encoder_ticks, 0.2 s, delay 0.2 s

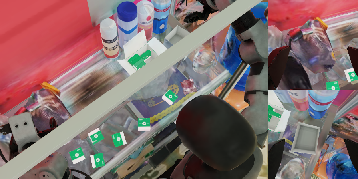R joints -102 -67 46 40 8 71 83, 374 -275 194, 49 20 -85, 39 -92 1, 82. L joints -63 69 7 6 -8 84 -68, 354 284 178, 73 -31 -61, -35 -93 5, 82. Camera 15 222 959, 31 -24 -92, -61 -79 0
892,1288,2576,2499,2139,2851,2993,82,1328,2827,2123,2114,1961,3000,1276,82

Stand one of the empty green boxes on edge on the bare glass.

892,1288,2576,2499,2139,2851,2993,82,1272,2831,2008,2104,1961,2995,1258,60
